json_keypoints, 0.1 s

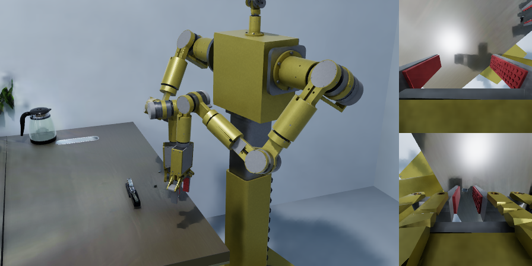R 301 -82 37, -4 -6 -100, 84 -54 0, 24. L 380 80 99, 3 -6 -100, -85 -53 0, 83. Base. Camera 1125 1329 872, -52 -78 -34, -83 55 0
{"right": {"points": [306.0, -74.2, 156.7, 282.6, -70.1, 37.0, 319.6, -93.6, 37.0]}, "left": {"points": [375.8, 87.2, 218.9, 336.4, 52.5, 99.4, 423.5, 107.5, 99.1]}, "base": [0.0, 0.0, 0.000]}

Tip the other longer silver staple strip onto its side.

{"right": {"points": [305.1, -72.8, 155.3, 280.7, -68.3, 35.7, 319.9, -93.2, 35.7]}, "left": {"points": [375.8, 87.3, 219.1, 336.4, 52.7, 99.5, 423.5, 107.6, 99.3]}}
